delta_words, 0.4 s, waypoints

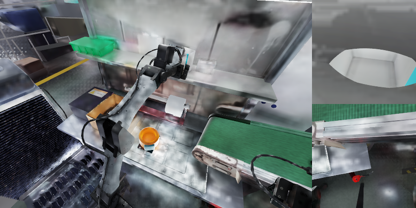R 376 420 59, 24 89 39, 84 1 -54, 98. L 117 305 592, 51 29 81, 85 0 -53, 97. Camera 731, 1 69 72, 100 -1 0

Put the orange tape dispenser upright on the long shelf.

R right 0 L left 27 up 19 near 33 ccw 2 open 1
